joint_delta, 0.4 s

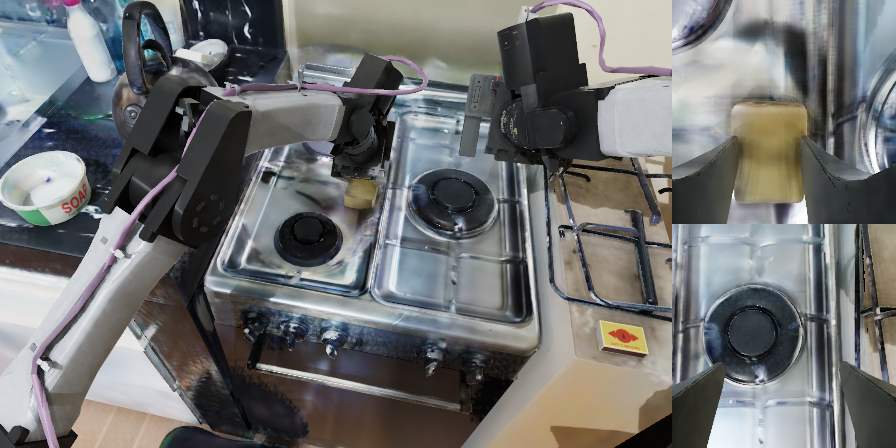R joints 21 96 61 -5 25 19, 432 -208 107, 80 -14 -59, -17 -99 1, 86. L joints -34 152 125 -28 -11 -20, 514 -16 -40, 57 -16 -81, -20 -98 5, 43. Camera -80 8 548, 64 3 -77, 3 -100 -1

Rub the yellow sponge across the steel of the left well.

R500500496502500501501 L557468417526513549488
